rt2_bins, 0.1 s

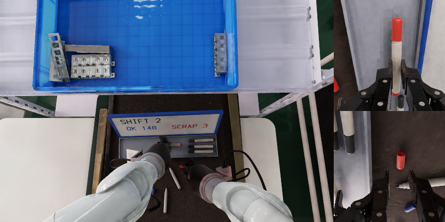R 418 -5 75, 16 28 -94, -97 -14 -21, 23. L 498 54 85, 28 -14 -95, 96 7 27, 9. Camera 452 25 871, 22 6 -97, 5 -100 -5

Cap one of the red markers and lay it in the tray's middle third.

0 128 128 128 128 128 128 192 128 128 127 128 128 128 255
